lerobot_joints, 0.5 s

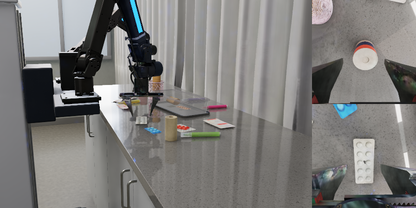R joints 24 111 40 -19 -1 -49, 228 -153 31, -1 -1 -100, -94 33 1, 68. L joints 23 141 110 -60 -1 -29, 424 433 89, -1 -1 -100, -80 61 0, 80. Camera -118 -1252 311, 34 92 -20, 94 -35 0
{"right_j1.pos": 23.9, "right_j2.pos": 110.7, "right_j3.pos": 40.3, "right_j4.pos": -19.5, "right_j5.pos": -1.2, "right_j6.pos": -48.5, "right_grip.pos": 80, "left_j1.pos": 23.4, "left_j2.pos": 141.0, "left_j3.pos": 110.2, "left_j4.pos": -59.9, "left_j5.pos": -0.8, "left_j6.pos": -29.4, "left_grip.pos": 94}

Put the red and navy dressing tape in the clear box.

{"right_j1.pos": 23.9, "right_j2.pos": 110.7, "right_j3.pos": 40.3, "right_j4.pos": -19.5, "right_j5.pos": -1.2, "right_j6.pos": -48.5, "right_grip.pos": 81, "left_j1.pos": 23.5, "left_j2.pos": 143.4, "left_j3.pos": 108.0, "left_j4.pos": -55.0, "left_j5.pos": -0.9, "left_j6.pos": -29.3, "left_grip.pos": 96}
